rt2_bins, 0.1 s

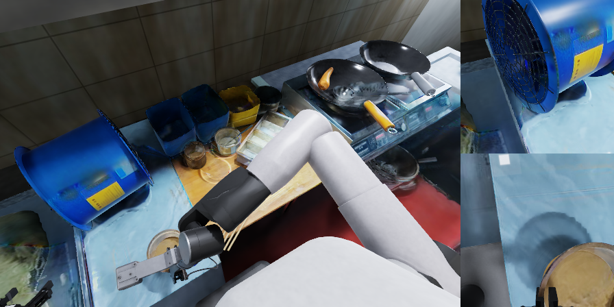R 276 160 70, 17 39 -91, 98 -19 10, 4. L 361 433 184, 73 -30 -61, -36 -93 3, 70. Camera 113 58 746, 51 -29 -81, -49 -87 0

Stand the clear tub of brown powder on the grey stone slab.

0 129 128 128 128 128 127 255 128 128 128 128 128 128 0
